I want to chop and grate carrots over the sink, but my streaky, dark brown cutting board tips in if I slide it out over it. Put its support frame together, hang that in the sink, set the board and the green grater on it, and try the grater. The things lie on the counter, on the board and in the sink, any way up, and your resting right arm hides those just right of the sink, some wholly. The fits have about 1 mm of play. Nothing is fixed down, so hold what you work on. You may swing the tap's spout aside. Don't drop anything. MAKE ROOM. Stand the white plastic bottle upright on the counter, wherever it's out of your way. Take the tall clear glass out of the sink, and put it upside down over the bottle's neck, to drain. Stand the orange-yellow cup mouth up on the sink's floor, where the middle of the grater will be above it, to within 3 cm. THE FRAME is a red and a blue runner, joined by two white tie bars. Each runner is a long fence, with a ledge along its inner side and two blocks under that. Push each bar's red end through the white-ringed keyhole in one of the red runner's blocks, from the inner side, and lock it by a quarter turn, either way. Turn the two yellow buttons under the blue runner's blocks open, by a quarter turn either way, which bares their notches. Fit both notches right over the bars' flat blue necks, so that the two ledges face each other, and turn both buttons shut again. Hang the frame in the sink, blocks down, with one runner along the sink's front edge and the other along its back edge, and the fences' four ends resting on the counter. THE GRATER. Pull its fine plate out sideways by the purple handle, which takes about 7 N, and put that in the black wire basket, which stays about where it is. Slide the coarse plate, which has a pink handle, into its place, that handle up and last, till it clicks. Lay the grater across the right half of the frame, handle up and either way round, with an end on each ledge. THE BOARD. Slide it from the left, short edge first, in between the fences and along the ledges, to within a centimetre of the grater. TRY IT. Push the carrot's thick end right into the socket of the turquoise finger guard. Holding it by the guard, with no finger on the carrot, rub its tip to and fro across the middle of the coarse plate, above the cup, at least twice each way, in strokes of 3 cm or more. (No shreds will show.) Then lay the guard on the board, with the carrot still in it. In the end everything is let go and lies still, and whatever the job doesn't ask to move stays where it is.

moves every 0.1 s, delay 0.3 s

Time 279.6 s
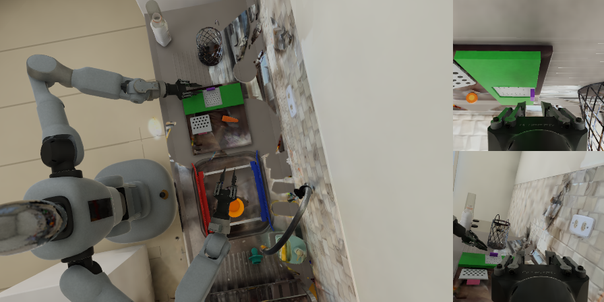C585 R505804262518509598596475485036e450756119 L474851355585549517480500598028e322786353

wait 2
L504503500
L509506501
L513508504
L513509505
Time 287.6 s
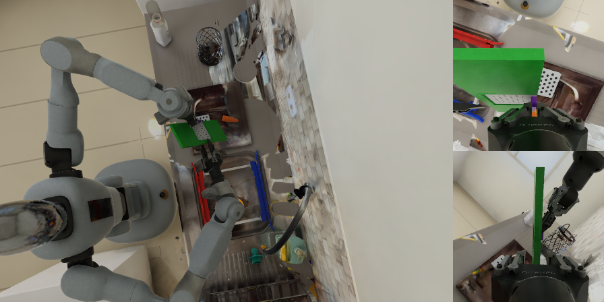C585 R479812290469533589565439545036e462768144 L471814309518598496452512587009e375728348

R502500501500500500474
R501501501500500500489
R501500501500500500489
R501500500500500500489
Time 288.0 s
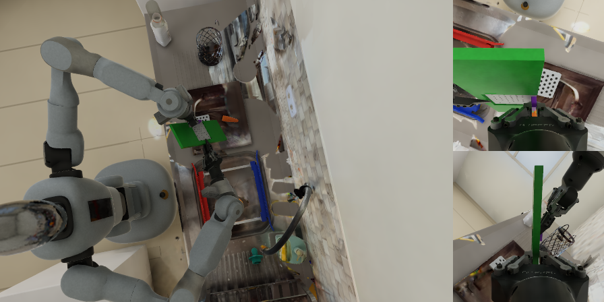C585 R479812291469532590565439544012e462769145 L471814309518598496452512587009e375728348

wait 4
L500500500500500500521
L500500500500500500521
L499500500500500500517
R500495502 L498502500500500501505
R500495502 L498502500
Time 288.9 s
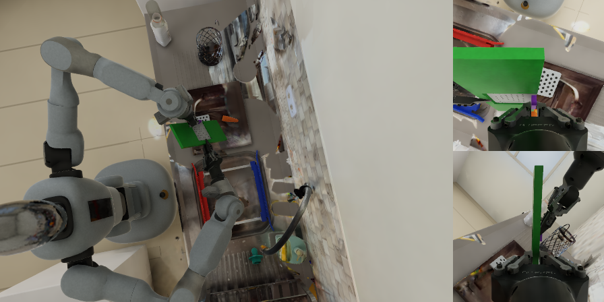C585 R479813291469533589565439545012e462769145 L471813309519598496452512587018e375728348

R500496501 L499502501
R500497501
R500498501 L499497501
L498492500
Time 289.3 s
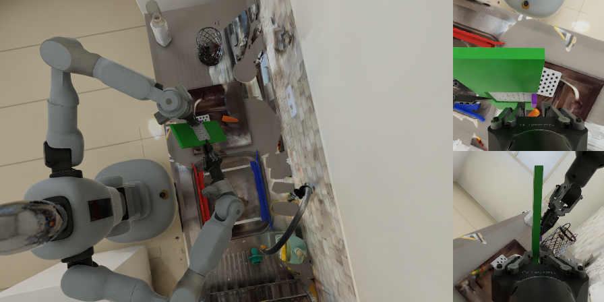C585 R479813291469533589565439545012e462769145 L471813309519598496452512587028e375727348

L498482501
L497475501499500499500
L500473501495498497506
L502476501491496496506e482500503
